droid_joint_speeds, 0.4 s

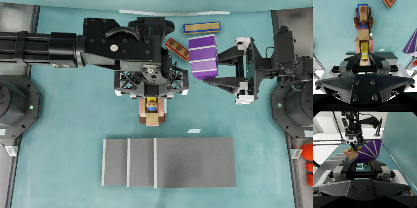R joints -17 -24 70 -25 -38 18, 51 -126 194, 4 98 -17, 100 -4 -1, 38. L joints 1 19 -13 -2 84 -90, 2 13 170, -3 0 -100, 2 -100 0, 21. Camera -131 8 668, 21 -1 -98, 0 -100 1

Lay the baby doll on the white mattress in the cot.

[-0.01, -0.01, -0.01, -0.03, 0.02, 0.03, 1.00, 0.00, -0.01, 0.01, 0.00, 0.00, 0.00, 1.00]
